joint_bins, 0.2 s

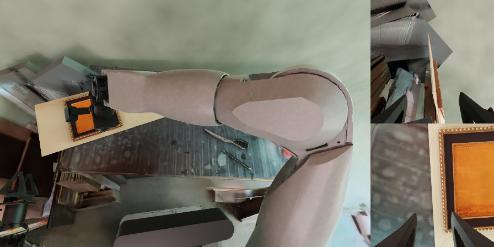R joints 40 -179 -49 96 -99 -26 42, 478 202 99, -6 33 -94, 98 22 1, 39. L joints -33 4 49 -137 125 32 -21, 347 471 5, 100 -3 3, -4 -13 99, 58. Camera 178 22 726, 41 -16 -90, -12 -98 12

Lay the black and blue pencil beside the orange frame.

124 140 129 142 124 121 119 114 128 128 128 128 128 128 128 167
